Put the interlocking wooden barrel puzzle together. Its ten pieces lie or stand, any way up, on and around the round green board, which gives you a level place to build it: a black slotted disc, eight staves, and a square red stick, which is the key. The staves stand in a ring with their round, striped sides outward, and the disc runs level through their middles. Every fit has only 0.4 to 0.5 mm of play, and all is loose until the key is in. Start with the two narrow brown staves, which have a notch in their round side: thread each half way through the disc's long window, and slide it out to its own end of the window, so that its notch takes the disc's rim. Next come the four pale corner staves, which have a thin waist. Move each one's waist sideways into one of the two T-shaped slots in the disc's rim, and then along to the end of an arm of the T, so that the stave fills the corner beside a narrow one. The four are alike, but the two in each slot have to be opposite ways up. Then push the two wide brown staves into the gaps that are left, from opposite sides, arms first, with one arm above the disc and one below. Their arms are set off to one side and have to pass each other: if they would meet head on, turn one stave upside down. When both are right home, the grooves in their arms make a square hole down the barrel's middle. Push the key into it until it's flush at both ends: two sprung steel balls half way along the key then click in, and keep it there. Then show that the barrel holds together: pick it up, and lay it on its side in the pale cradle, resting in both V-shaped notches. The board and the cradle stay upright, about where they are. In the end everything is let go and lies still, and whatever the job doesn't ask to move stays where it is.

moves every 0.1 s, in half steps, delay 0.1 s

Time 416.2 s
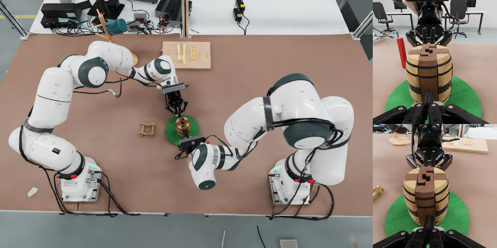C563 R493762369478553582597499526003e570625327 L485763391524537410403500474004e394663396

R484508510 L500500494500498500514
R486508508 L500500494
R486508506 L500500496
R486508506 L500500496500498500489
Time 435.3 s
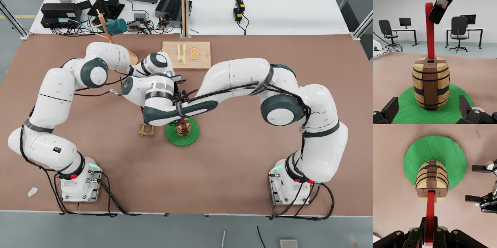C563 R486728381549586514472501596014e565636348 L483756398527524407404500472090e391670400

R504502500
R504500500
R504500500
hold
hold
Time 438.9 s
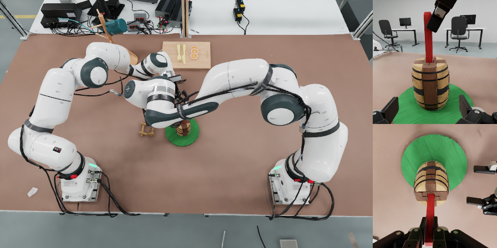C563 R487732381549586515473499596014e565636348 L483756398527524407404500472090e391670400

R496498500
R496496500
R496496500
R496498500
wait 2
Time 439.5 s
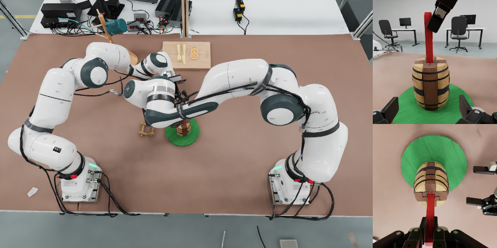C563 R487732381549586514473499596014e565637348 L483756398527524407404500472090e391670400

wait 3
R500502498
R500506498
R500514498
R500520500
R500526500
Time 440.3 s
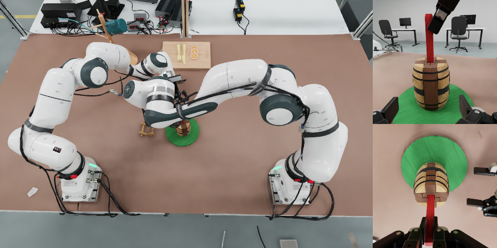C563 R487733381549586514473500596014e564637349 L483756398527524407404500472090e391670400

R500528500
R498530500
R500532500
R500532500
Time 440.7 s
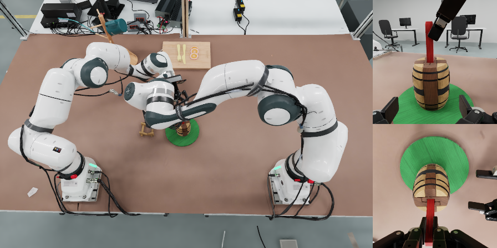C563 R487737381549586514473500596014e563639349 L483756398527524407404500472090e391670400

R500532500
R500532500
R500530500
R502524500
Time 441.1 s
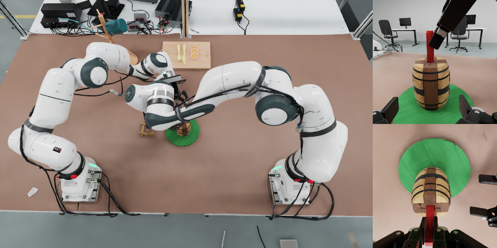C563 R487741381550586513473500596014e562640350 L483756398527524407404500472090e391670400

R502522500
R502522500
R502526500
R502528500
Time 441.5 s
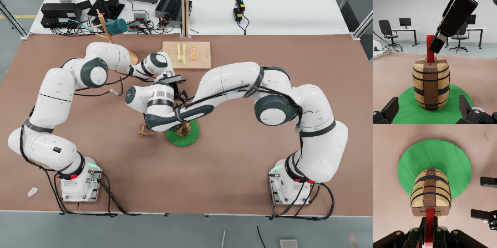C563 R486742381550586513473500596014e562641350 L483756398527524407404500472090e391670400

R502528500
R504522500
R504516500
R504510500
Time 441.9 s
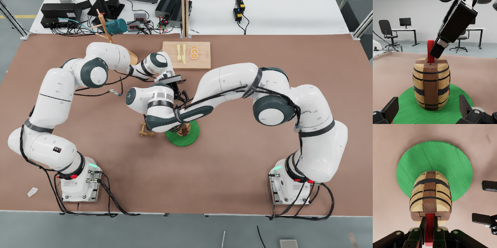C563 R486744381550586513473501596014e561642351 L483756398527524407404500472090e391670400

R504508500
R504508500
R504508500
R504504500
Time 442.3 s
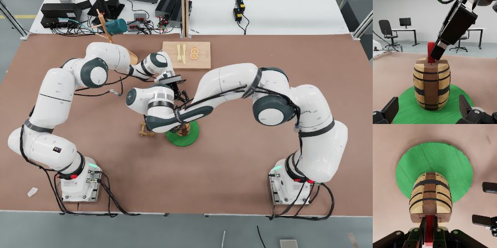C563 R486746381549586514473500596014e561642351 L483756398527524407404500472090e391670400

R504498500
R504492500
R504490500
R504490500
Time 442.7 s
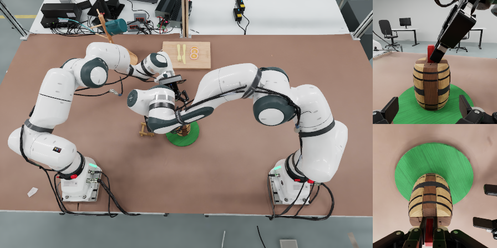C563 R486747381549586514473500596014e561642351 L483756398527524407404500472090e391670400

R504490500
R502494500
R502496500
hold
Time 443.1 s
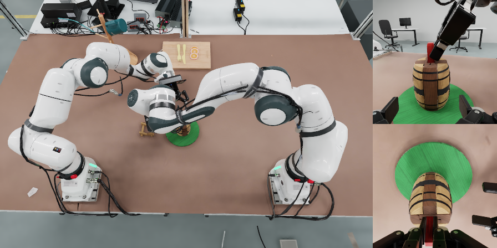C563 R487746381548586515472499596014e562641350 L483756398527524407404500472090e391670400

hold
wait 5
R500500500500500500514
R500500500500500500513
R500500500500500500513
